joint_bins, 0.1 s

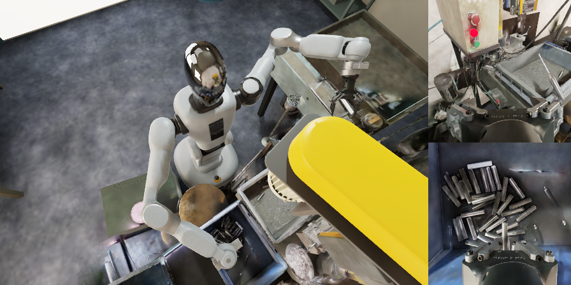R joints 16 61 -74 64 10 -26 -68, 591 -212 -107, 5 -1 -100, 99 10 5, 10. L joints 161 -36 -143 -89 -53 30 80, 295 582 293, 71 -39 -58, -49 -87 -2, 102. Camera 449 -196 1212, -32 16 -93, 45 89 0

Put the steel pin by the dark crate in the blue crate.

124 131 128 123 128 130 131 0 128 128 128 128 128 128 128 255
